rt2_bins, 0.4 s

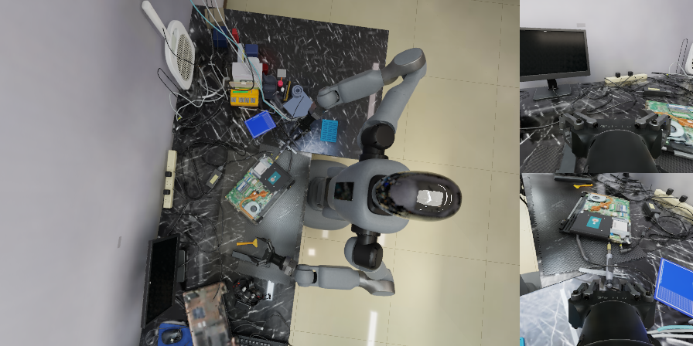R 272 -278 49, 43 58 -69, 87 -47 14, 36. L 420 329 130, 92 -28 -27, -29 -96 0, 102. Camera 415 42 1419, 1 -7 -100, -99 -14 0

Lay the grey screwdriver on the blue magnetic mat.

0 136 139 115 128 128 128 165 128 128 128 128 128 128 0
